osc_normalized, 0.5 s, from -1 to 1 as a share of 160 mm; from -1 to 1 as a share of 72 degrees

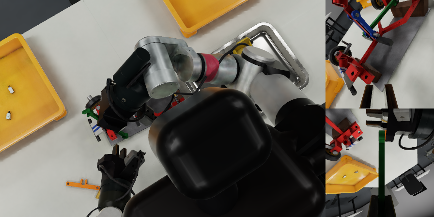R 300 110 288, -1 67 -74, -78 46 43, 8. L 234 124 84, 72 -45 -53, -70 -47 -54, 16. Camera 89 63 1285, 15 -9 -98, -53 -85 0

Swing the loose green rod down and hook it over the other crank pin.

[0.004, 0.000, -0.002, 0.005, -0.416, 0.453, 1.00, 0.000, 0.000, 0.000, 0.000, 0.000, 0.000, 0.37]
